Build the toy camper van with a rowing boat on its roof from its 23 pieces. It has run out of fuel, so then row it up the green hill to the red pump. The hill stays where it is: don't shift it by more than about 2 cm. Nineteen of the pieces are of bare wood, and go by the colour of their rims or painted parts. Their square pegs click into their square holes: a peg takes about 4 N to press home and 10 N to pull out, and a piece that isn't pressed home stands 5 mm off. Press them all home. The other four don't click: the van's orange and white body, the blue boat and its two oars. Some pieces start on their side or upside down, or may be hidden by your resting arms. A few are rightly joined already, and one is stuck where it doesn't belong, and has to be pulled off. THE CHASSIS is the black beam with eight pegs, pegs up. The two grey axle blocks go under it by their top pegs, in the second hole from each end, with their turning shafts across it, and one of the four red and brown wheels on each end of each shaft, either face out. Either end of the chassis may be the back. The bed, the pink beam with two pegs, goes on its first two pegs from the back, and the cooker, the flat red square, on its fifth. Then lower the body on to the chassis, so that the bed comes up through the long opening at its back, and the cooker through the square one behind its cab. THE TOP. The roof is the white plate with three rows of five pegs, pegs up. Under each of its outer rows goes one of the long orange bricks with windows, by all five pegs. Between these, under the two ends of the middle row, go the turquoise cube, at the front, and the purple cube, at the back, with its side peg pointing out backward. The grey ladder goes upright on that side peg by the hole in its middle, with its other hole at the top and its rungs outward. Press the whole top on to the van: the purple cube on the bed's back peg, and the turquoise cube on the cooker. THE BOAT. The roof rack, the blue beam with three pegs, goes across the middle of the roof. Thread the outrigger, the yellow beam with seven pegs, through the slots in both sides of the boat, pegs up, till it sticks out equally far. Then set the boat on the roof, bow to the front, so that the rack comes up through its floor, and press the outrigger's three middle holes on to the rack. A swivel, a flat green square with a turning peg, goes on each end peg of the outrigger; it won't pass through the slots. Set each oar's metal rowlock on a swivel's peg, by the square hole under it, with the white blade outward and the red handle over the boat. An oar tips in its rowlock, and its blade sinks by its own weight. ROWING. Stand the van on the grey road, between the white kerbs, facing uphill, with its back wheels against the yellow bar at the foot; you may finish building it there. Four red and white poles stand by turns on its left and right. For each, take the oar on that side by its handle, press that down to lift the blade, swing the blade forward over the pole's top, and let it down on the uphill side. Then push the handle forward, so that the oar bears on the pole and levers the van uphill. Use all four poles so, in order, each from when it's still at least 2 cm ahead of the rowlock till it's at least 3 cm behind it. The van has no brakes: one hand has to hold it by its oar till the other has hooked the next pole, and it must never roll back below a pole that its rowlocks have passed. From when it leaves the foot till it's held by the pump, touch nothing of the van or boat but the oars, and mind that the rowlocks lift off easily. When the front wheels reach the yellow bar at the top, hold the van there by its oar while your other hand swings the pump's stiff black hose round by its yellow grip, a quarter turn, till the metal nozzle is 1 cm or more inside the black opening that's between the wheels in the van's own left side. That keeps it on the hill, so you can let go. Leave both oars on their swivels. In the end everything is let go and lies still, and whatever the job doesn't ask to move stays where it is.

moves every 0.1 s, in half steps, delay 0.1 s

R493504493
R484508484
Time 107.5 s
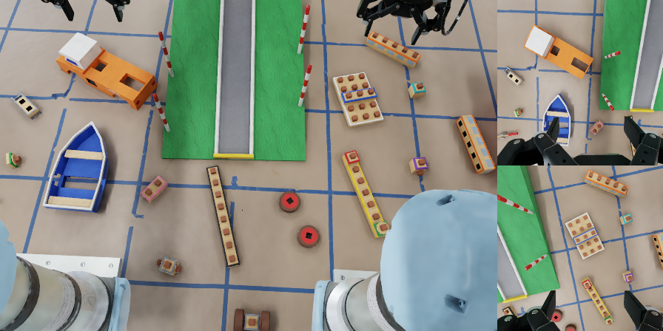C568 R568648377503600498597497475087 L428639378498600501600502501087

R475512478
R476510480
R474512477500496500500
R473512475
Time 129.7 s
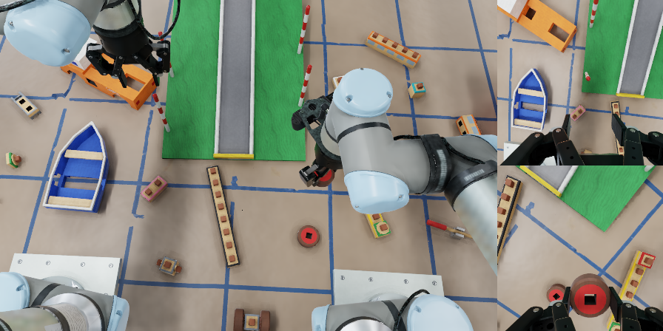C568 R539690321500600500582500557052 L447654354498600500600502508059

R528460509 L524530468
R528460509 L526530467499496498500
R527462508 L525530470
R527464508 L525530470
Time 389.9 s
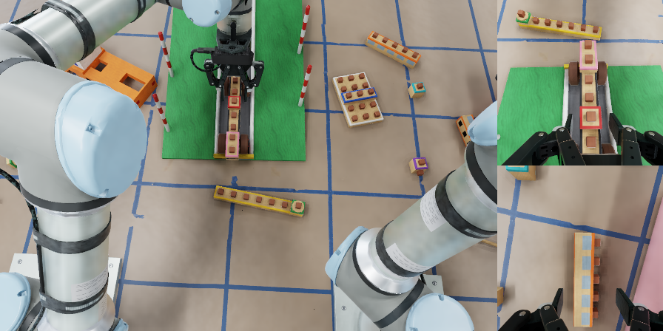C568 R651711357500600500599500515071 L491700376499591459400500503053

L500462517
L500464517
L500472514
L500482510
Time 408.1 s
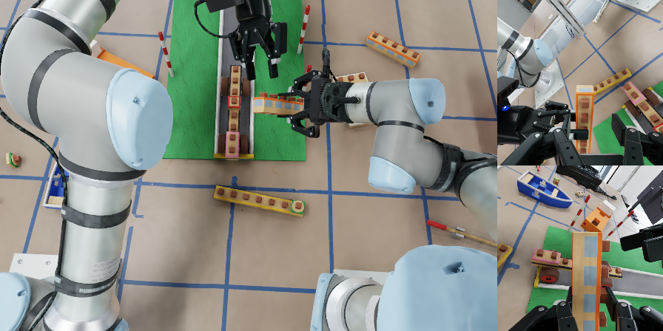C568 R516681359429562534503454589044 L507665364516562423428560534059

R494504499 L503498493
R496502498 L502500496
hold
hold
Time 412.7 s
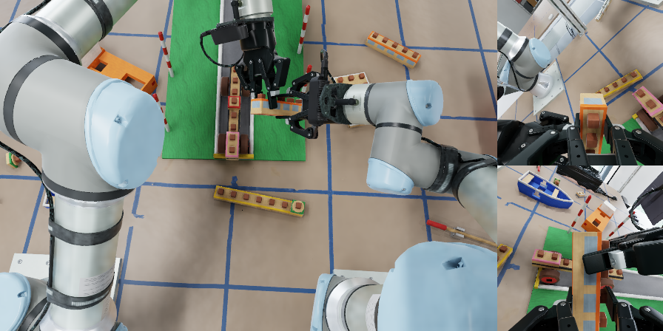C568 R515681359429561534503454589044 L509673353516561422429562534032

hold
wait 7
R500502500497500499514
R500502500497500499509
R500502500497500499509
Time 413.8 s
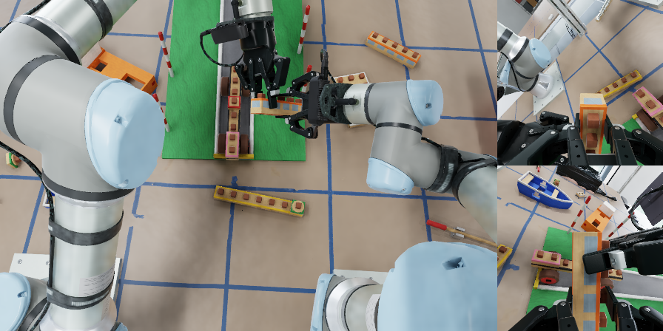C568 R515681359429561534503454589044 L509673353516561422429562534032

R500502500500500500509
R500502500500500500506
hold
hold
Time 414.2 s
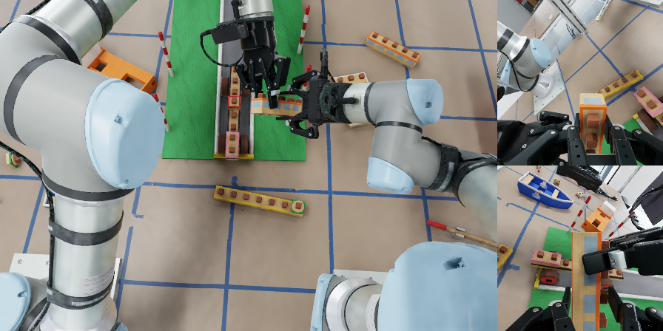C568 R515681359429561534503454589052 L509673352516561422429562534032

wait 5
R509494496
R519486492
R526478489
R531472486
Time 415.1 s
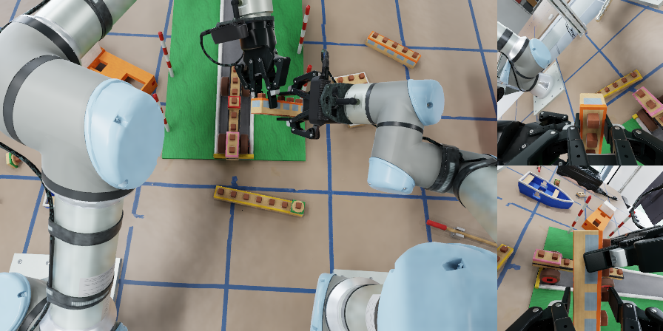C568 R516681359429561534503454589053 L509673353516561423429562534032

R533468484
R535468483
R535466483
R536466485
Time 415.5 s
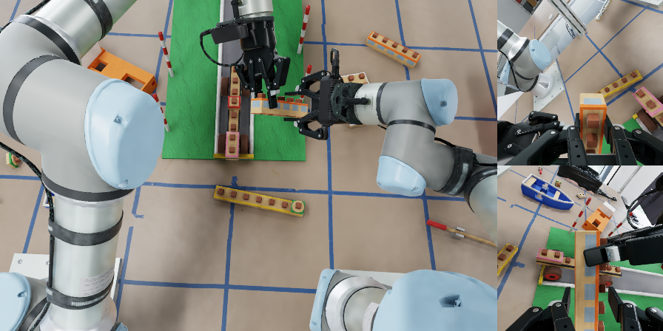C568 R520678357429561534503454589053 L509673353516561422429562534032

R529470489
R529470489
R529470489
R531470488
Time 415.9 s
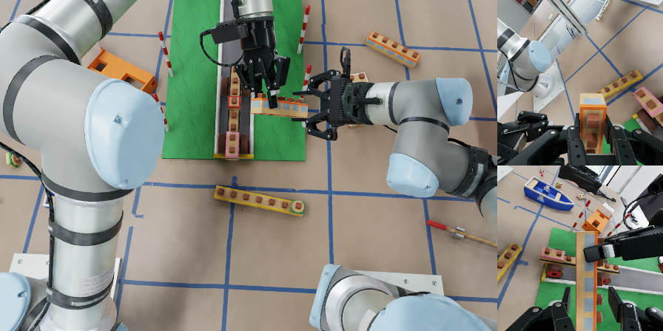C568 R524675355429561534503455589053 L509673353516561422429562534032

R523476491
R515482494
R510488498
R504492499
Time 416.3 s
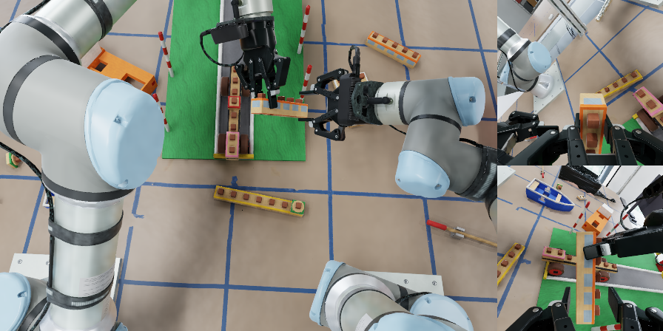C568 R526673354429561534503454589053 L509673353516561422429562534032

R503494501
R501494502
R501494502
R501496502
R501496502
R501496502
R501496502
R501496502
R501496502
R501496502
hold
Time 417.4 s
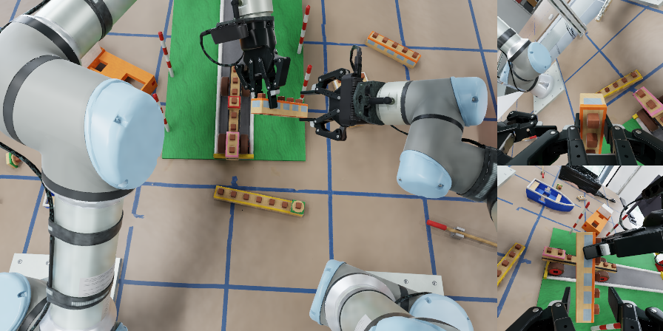C568 R527672354429561534503454589053 L509673353516561422429562534032

hold
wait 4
R510494500499502498500
R520488501498506497500
R521486502498506497500
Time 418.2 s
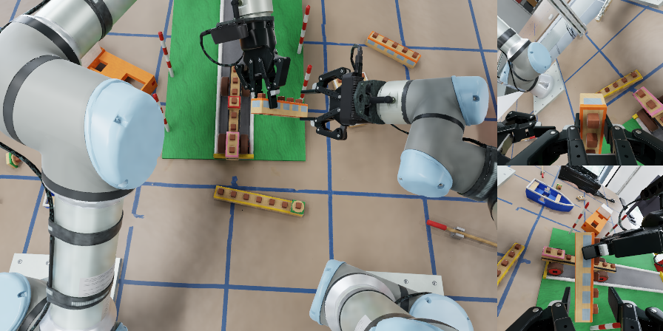C568 R527671354429561534503454589053 L509673353516561422429562534032

R529488507495512493500
R534492510496518491500
R537494515494522487500
R541500520493526486534
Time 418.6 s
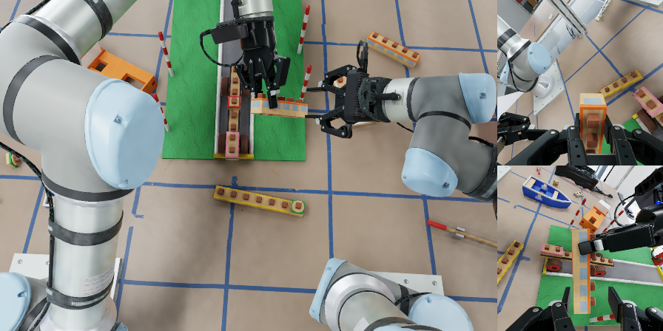C568 R530670354432564536506455589053 L509673353516561422429562534032

R543504524490528485534
R543506526490530485534
R540508526491528487534
R538510527491528487520
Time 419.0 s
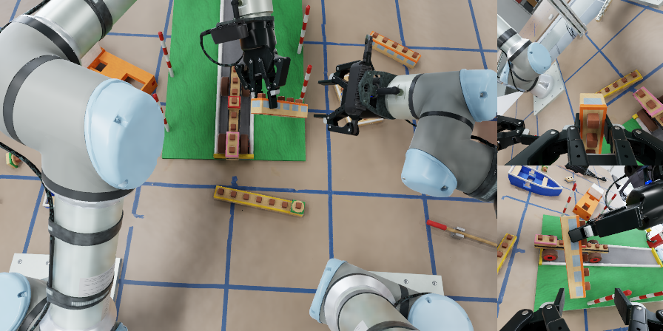C568 R535670357440569541514458590074 L509673353516561422429562534032

R538514527491528487505
R538516530488530486500
R535514526489528488500
R534516528489528488500
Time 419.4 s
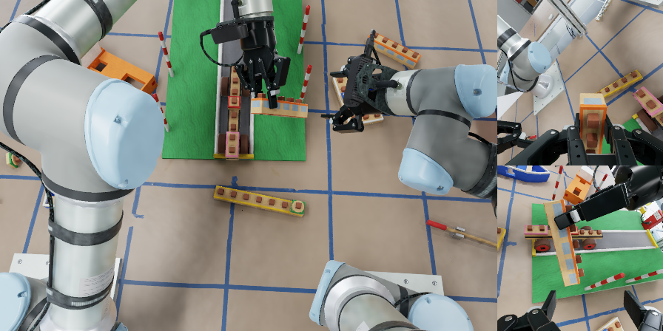C568 R540672360449574545522461589087 L509673353516561422429562534032

R534516528486530488500
R535518529486530488500
R531518527488528489500
R531518527488528489500
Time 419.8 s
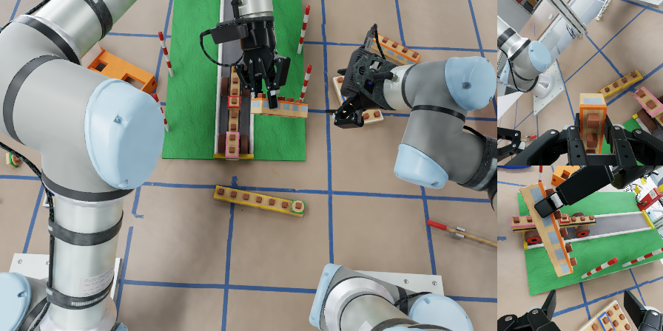C568 R544673363459578546531464588087 L509673353516561422429562534032

R532520529488528489500
R534520528485530489500
R530520525486528490500
R530520525486528490500
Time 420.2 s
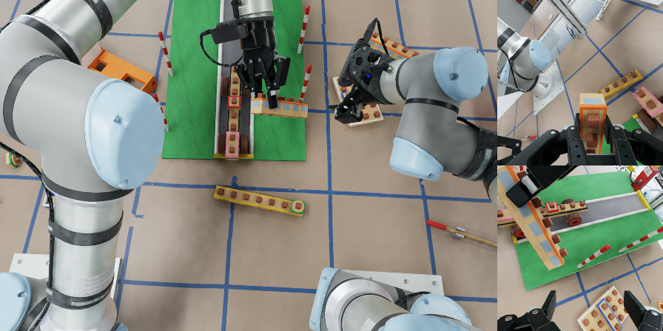C568 R548676367468583546540467586087 L509673353516561422429562534032

R531522527486528490500
R532522529484530491500
R527520525485528493500
R528520527485528493500 L503494498503500501490
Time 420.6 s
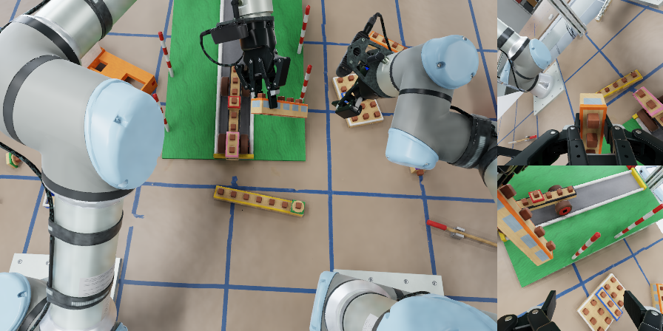C568 R552678370476586544548471582087 L509673353516561422429562534032

R527522525485528493500 L507488495504500499490
R530524525483530493500 L511482495507500500490
R526522523484526494500 L511480492507500500490
R526522523484526494500 L521486488512498499490
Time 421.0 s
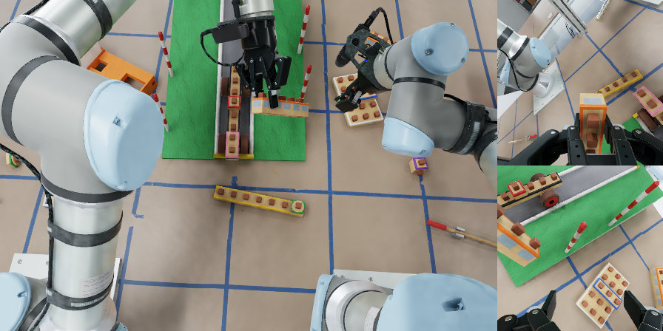C568 R555680373484590541557474578087 L510672352516562423429561535032

R526522523485526496500 L529494485514496500490
R526522523485526496500 L536500482519496499490
R526524523485526496500 L541504479522496500490
R520520518488522496500 L533504482519496499490
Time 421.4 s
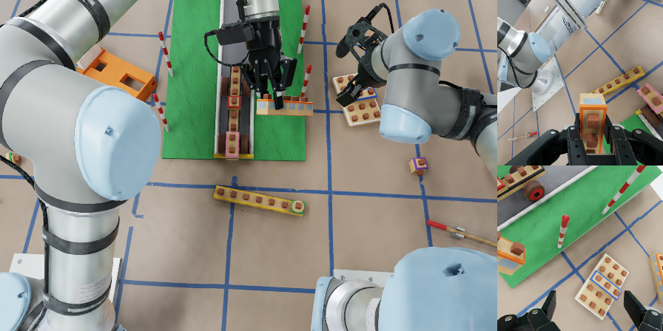C568 R559683376490592537565478573087 L513671351517566427429559537032

R517518517488520496500 L533508482519496499490
R516518516489518498500 L535510483519496499490
R516518516489518498500 L536514482520496501490
R516518516489518498500 L538518481522496500490
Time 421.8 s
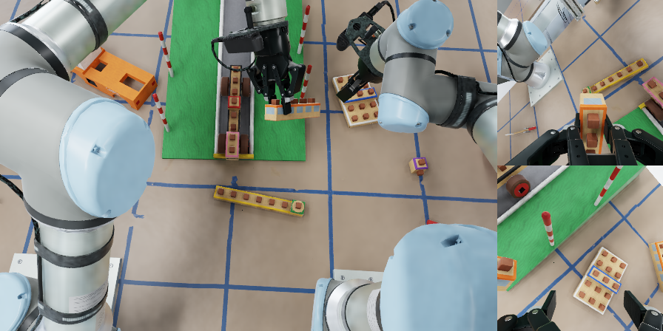C568 R561685378494594533571481568087 L517673349518572433428556541032

R517518517489520498500 L540518480523496501490
R516518516489518498500 L540520480522496500490
R517520517487520499500 L538520481523494501490
R519520516487518499500 L538522481523494501490
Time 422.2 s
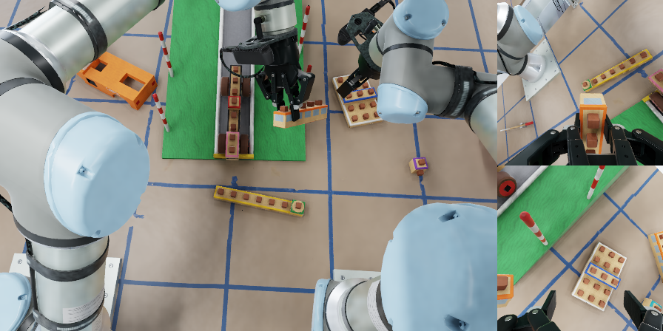C568 R563687380497596529576483563087 L522675347519578440427552544032

R519520516487520499500 L538522481523494501490
R519520516487520499500 L538524481523496501490
R517520517488520501500 L538524481523496501490
R516520516488518501500 L536522482522496500490
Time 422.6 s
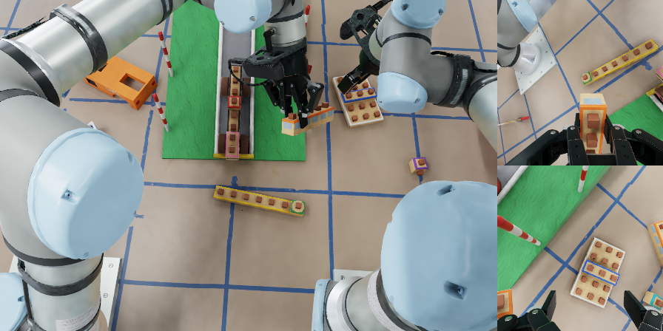C568 R565689382500597524581486557087 L526678345520583448426547547032

R516520516488518501500 L536524482522496500490
R516522516488518501500 L536524482523496501490
R519522516488520501500 L536526482523494501490
R519524516488520501500 L536526482523494501490
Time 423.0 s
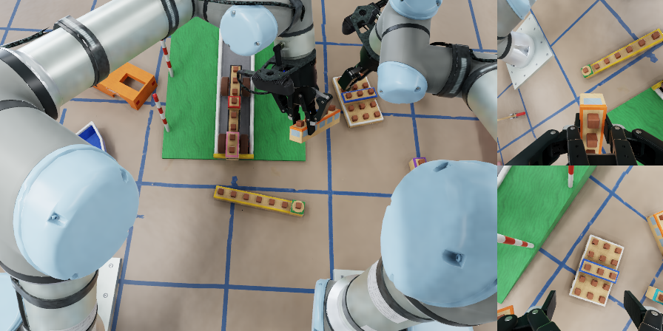C568 R567691384501598519585489551087 L531681343520587456425543550032

R520524518488520501500 L536526482523494501490
R519522516488518501500 L533524482523496501490
R519524516488518501500 L532524483523496501490
R516524516488518501500 L532526483523496501490
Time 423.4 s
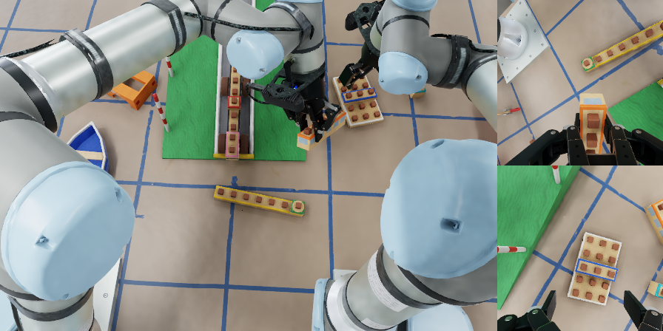C568 R569694386502599515589492545087 L535685341521591465423538552032

R516526516488518501500 L535526483523496501490
R516526516490520502500 L535528483523496501490
R519526516490520502500 L535528483523494501490
R517526515490518502500 L533526484521494502490
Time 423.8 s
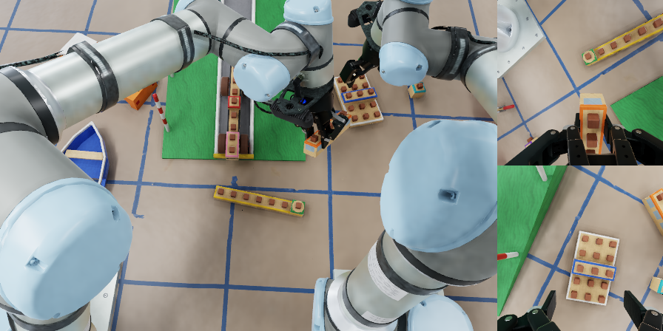C568 R571696388502599510592494538087 L539688339520594474422532554032

R515524514490518502500 L533528484521494502490
R514524512490516502500 L533528484521496502490
R512524511490516502500 L533530484521496502490
R512524511492514503500 L532532483521496502490
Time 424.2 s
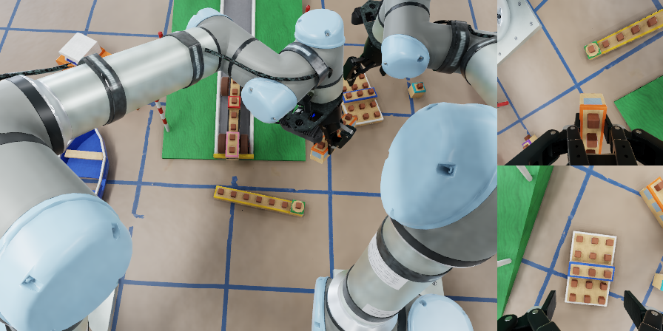C568 R573699390502600506595497531087 L543691337520596483421526555032

R512524511492514503500 L532536483521496502490
R510524510492514503500 L532536483522496504490
R508524509494512502500 L532536483522496504490
R507522507494508502500 L533536484522496504490
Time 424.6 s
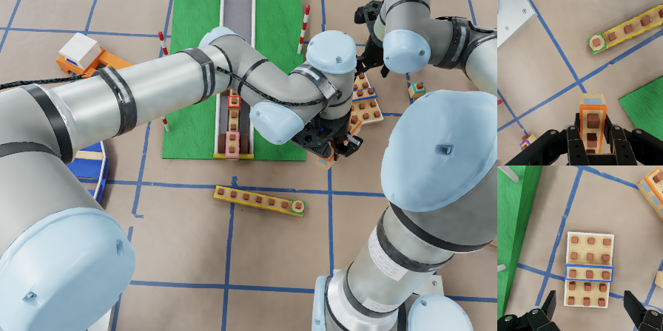C568 R574702391501600503597498526087 L547695336519598492420520556032

R506522505496506501500 L531538486521494502490
R505522504 L531538486521494502490
R502520503 L530538484519494504490
R502520503498504501500 L529538485519496504490
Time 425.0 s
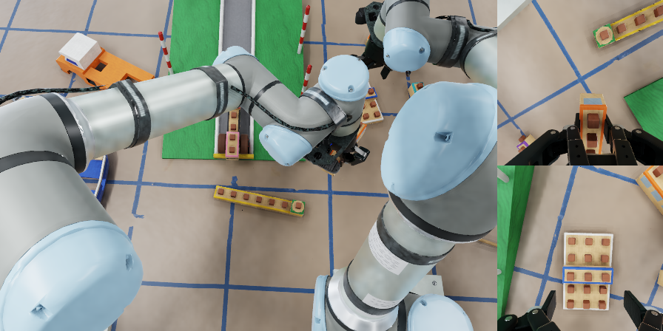C568 R575704392500600501597499523087 L551699334518598501418514556032

R502518503 L524532486517496503490
R502514503 L522532487517496503490
R501510502 L521530488514498503490
R501506502 L519530489514498503490
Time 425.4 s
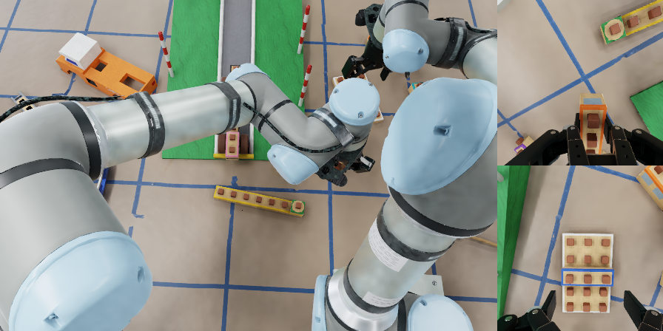C568 R575706392500600500598500522087 L554703332517598509417509555032

R500504500 L518530490511498502490
L516528491511498502490
L514526493511498502490
L513524494509498503490
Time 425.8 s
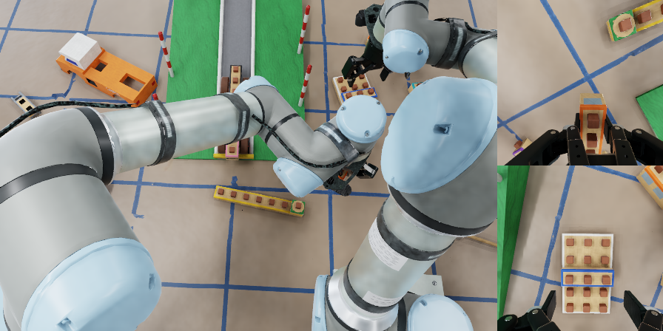C568 R575706392500600500598500522087 L556707331516598514416506555032

L510522493508498502490
L508520494508498502490
L508516494507498500490
L507514495
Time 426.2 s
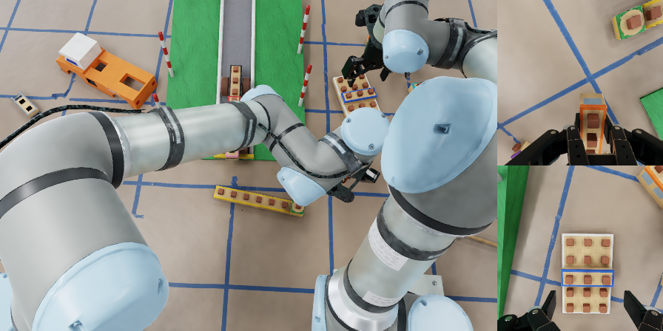C568 R575706392500600500598500522087 L557709331515597518416503554032

L507514495
L505514497
L503514498503500501490
L502512496
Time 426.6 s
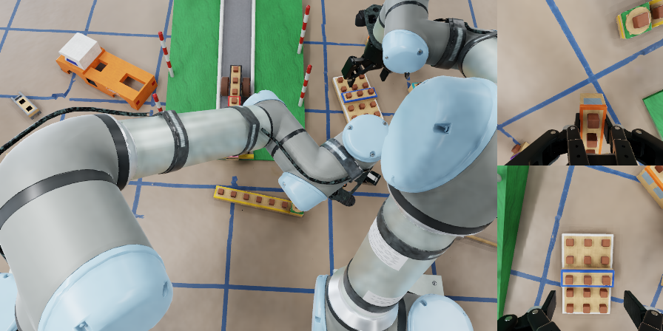C568 R575706392500600500598500522087 L558711331515597520416502554032

L502512496
L502512496
L501510497
L501510497
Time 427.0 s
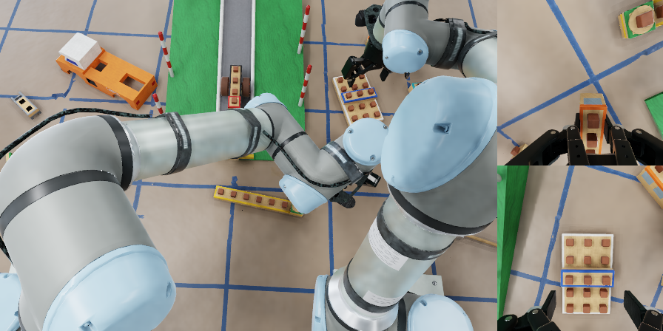C568 R575706392500600500598500522087 L559712330515597520416501554032

L501510497501500502490
L502510499
L502510499
L503510498
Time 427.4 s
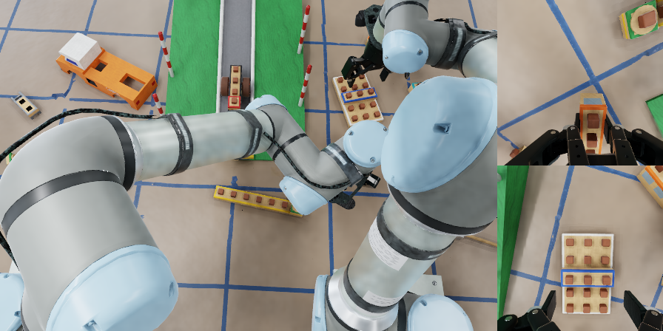C568 R575706392500600500598500522087 L559713330514597521416501554032

L503508498
L503508498503498501490
L503506498
L502506499
